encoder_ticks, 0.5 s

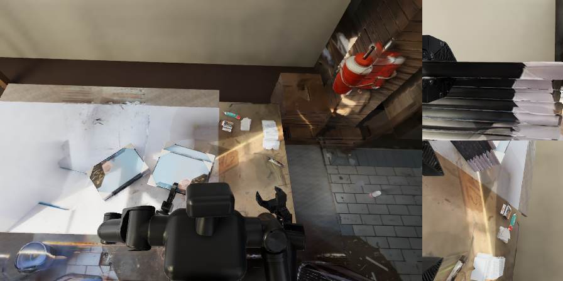R joints 54 -10 -26 -134 -13 18 29, 280 -330 266, 81 23 -55, 28 -96 1, 103. L joints -10 47 -87 -88 -24 36 68, 316 193 162, 96 -28 0, 0 0 -100, 19. Camera -88 -1 1538, 47 -1 -88, 2 -100 2
2663,1934,1750,528,1905,2247,2382,103,1931,2585,1057,1044,1770,2462,2822,19

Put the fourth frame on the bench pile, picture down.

2663,1934,1750,528,1905,2247,2382,103,1967,2682,1124,856,1860,2536,2836,0
